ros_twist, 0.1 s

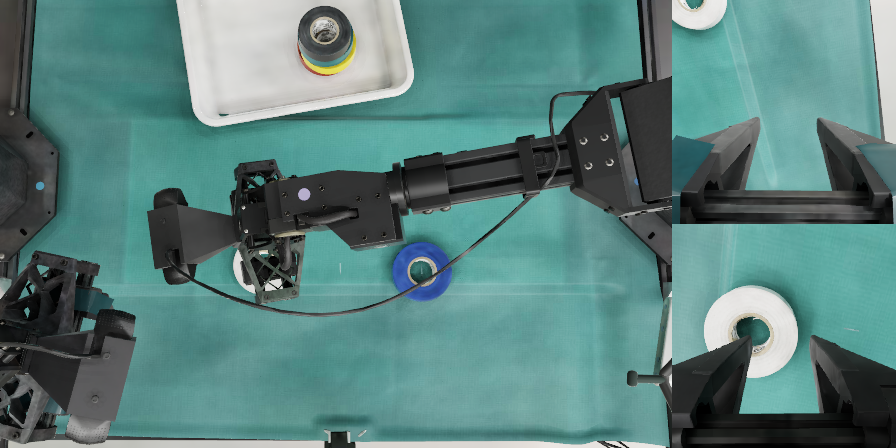R -81 100 60, -4 23 -97, 98 18 0, 39. L -195 239 183, -6 -24 -97, -98 21 0, 39. Camera -159 15 769, 14 -1 -99, 0 -100 1

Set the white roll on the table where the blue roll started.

right_twist: {linear: {x: 0.042, y: -0.135, z: 0.025}, angular: {x: 0.00, y: 0.00, z: 0.00}}
right_gripper: {position: 0.040}
left_twist: {linear: {x: 0.000, y: 0.000, z: 0.000}, angular: {x: 0.00, y: 0.00, z: 0.00}}
left_gripper: {position: 0.040}
